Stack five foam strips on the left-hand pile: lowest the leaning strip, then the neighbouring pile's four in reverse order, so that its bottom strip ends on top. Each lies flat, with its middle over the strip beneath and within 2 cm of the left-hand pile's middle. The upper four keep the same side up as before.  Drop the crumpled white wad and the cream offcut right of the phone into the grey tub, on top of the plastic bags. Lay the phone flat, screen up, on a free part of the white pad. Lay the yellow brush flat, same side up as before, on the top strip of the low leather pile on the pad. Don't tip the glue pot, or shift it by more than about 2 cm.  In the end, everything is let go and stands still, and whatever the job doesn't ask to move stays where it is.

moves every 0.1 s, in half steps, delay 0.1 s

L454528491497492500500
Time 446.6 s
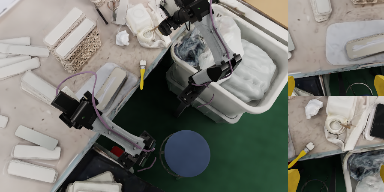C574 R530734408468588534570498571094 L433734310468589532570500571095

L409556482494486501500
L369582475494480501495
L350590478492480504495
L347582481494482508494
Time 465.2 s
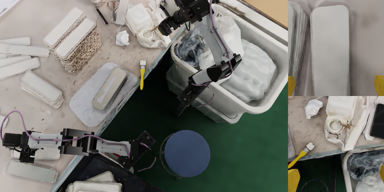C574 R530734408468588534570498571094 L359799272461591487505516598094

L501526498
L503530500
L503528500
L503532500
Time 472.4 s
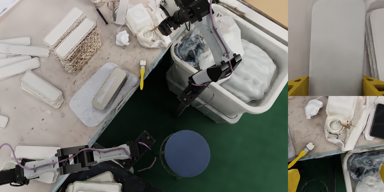C574 R530734408468588534570498571094 L354801246458591502518506598057

L491508498
L491508498
L493506500
L494504501
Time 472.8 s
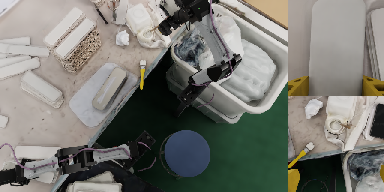C574 R530734408468588534570498571094 L354802246458591502519506598057

L497502500
hold
L498502503
L498502503
L499502502
L499502502
L499504502
L498502503
L498502503
L499502504
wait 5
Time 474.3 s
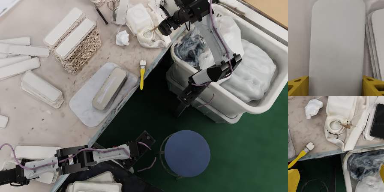C574 R530734408468588534570498571094 L354802246457590502519507598057

hold
hold
hold
hold
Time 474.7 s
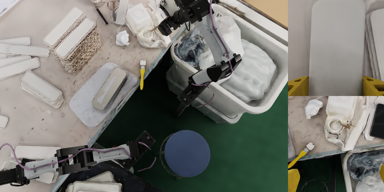C574 R530734408468588534570498571094 L353802246457590503520506598057

hold
hold
L500500500500500500516
L500500500500500500516
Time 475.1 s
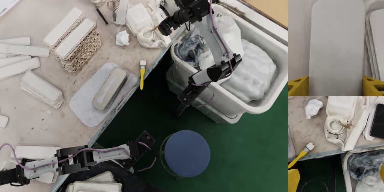C574 R530734408468588534570498571094 L353802246457590503520506598060

L500500500500500500510
hold
hold
hold
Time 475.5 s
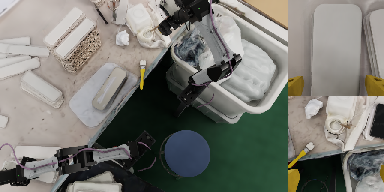C574 R530734408468588534570498571094 L353802246457590503520506598072

L500470500501500506500
L498438499502502514500
L500420513502500517500
L499398524500496520500
L499394549496490519509
L500408570494484515509
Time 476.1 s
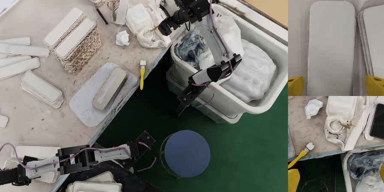C574 R530734408468588534570498571094 L355799248455589505520505598074

L508434590493480510512
L514454595492476504508
L517466575492472501509
L513466557492470501505
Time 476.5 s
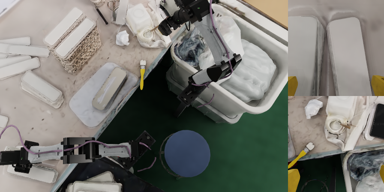C574 R530734408468588534570498571094 L357795265455589501517508598089

L510476530493472500500
L510490513492476497500
L507506498493480492500
L504524491494484491500
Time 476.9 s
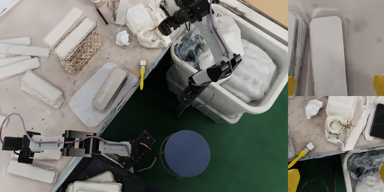C574 R530734408468588534570498571094 L359796272457590495510510599092

L502522491496488492500
L502514494495492494500
L501496496497494498500
L496486495497494500500
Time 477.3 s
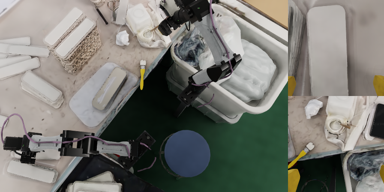C574 R530734408468588534570498571094 L360801272462592493507510599092

L495484496496494502500
L495484496496494502500
L495484496496494502500
L495484496496494502500
L495484496496494502500
L497486498
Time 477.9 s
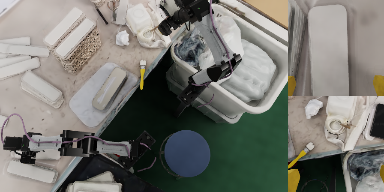C574 R530734408468588534570498571094 L360800271462592492507511599092

L498490499
L498490499
L498490499
L498490499
L498490499
L498490499
L498490499
L497490500
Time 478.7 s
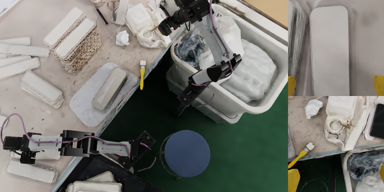C574 R530734408468588534570498571094 L359800271462592491506512599092

L497492500
L498494499
hold
hold
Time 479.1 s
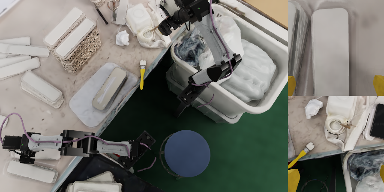C574 R530734408468588534570498571094 L359799271461592490505512599092

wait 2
L500504500
L501510498
L501514498
L501520498
L502526497
L504528498
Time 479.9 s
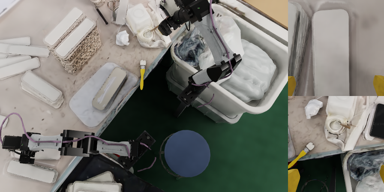C574 R530734408468588534570498571094 L359799271461591490505513599092

L507532498
L504534498
L504534498
L504536498
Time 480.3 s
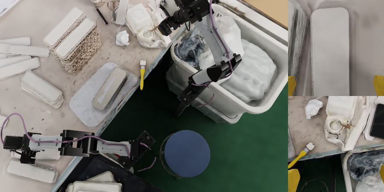C574 R530734408468588534570498571094 L359801271460591490505513599092

L507538498
L507536498
L507538498
L504538498
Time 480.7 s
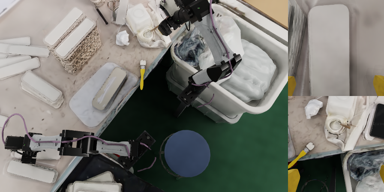C574 R530734408468588534570498571094 L359803271460591490505513599092

L504534498
L507536498
L507538498
L507536498
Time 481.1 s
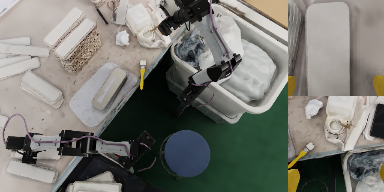C574 R530734408468588534570498571094 L359805271460591490505513599092

L507536498
L510536497
L510534497
L510536497
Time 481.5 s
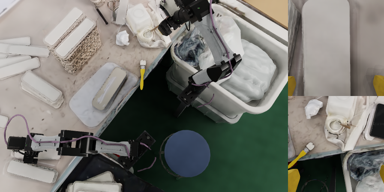C574 R530734408468588534570498571094 L359807271460591490505513599093

L510536497
L510534497
L511536498
L510538497
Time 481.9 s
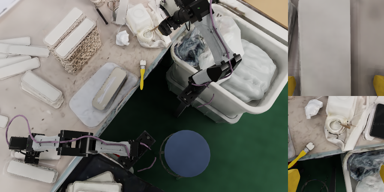C574 R530734408468588534570498571094 L360809271460591490505513599093

L511536498
L500500500500500500500
L500500500500500500500
hold
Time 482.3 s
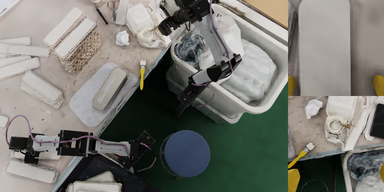C574 R530734408468588534570498571094 L359809271458590491504512599093

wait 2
L504506501
L508512499
L508512499500500500495
L507512500500500500495
L510512500498500499492
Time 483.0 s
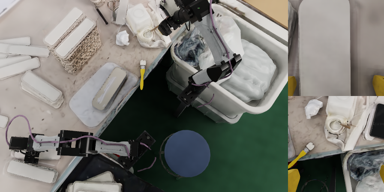C574 R530734408468588534570498571094 L358809271458590491504512599090

L511510498500500497492
L511510498500500497492
L511510498500500497492
L511510498500500497492
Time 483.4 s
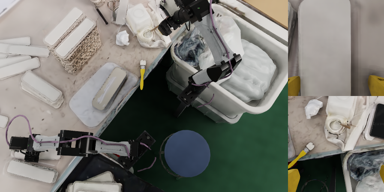C574 R530734408468588534570498571094 L358809271458590491504512599078

L511510498500500497492
L508510499500500497492
L510508497500500497492
L510508497500500497492
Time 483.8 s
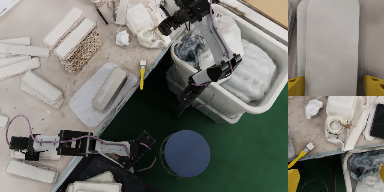C574 R530734408468588534570498571094 L358810272457590491504512599066

L510508497500500497492
L511508496500500497492
L511508496498500496492
L511508496498500496492
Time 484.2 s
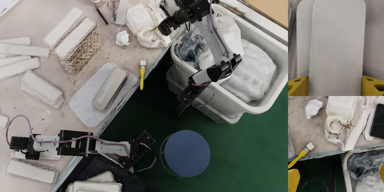C574 R530734408468588534570498571094 L358810272457590491504512599058

L511506496498500496495
L511508496498500496495
L511472496499502502506
L511438496500502507500
